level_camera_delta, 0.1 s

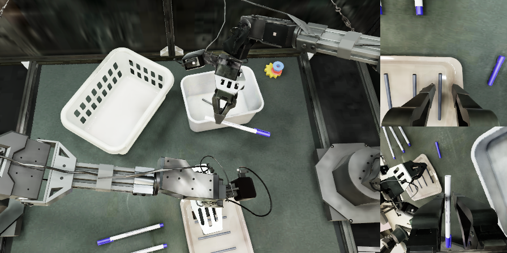R 73 639 297, -25 82 -52, 24 57 78, 8. L 25 770 120, -1 100 1, -23 -2 97, 21. Camera 796, 1 92 40, 100 -1 0

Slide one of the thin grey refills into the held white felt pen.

R500500500500500500492 L499498499499501500501
